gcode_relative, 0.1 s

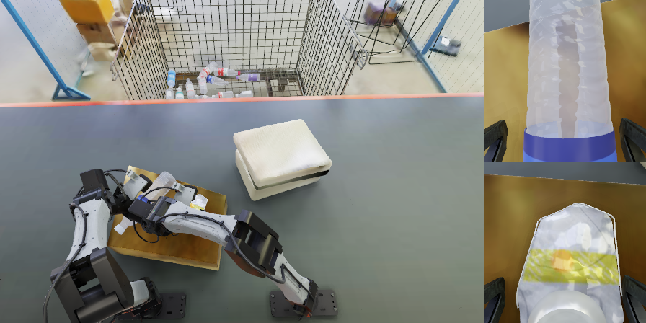R 261 129 104, 55 -16 -82, -27 -96 1, 98. L 294 275 121, 47 -34 -81, -58 -82 0, 93. Camera -105 -38 930, 57 -1 -82, -2 -100 0

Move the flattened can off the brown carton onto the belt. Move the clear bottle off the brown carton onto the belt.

T1 G91 G1 X0.7 Y0.8 Z-0.6 A0.1 B0.1 C0.0 S58.4
T2 G91 G1 X-0.3 Y-0.6 Z-0.5 A0.0 B0.0 C-0.1 S52.2
